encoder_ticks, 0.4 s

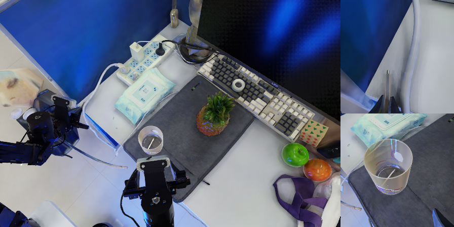R joints 49 109 77 -2 1 -1, 372 104 148, 56 60 -57, 74 -68 0, 87. L joints 30 108 29 50 10 6, 371 486 11, 81 27 -51, 32 -95 1, 5. Camera 320 15 773, 30 23 -92, 61 -79 1
2604,3283,2926,2028,2058,2041,87,2388,3279,2380,2616,2166,2119,5

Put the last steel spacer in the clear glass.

2604,3283,2926,2028,2058,2041,88,2371,3145,2400,2491,2156,2111,0
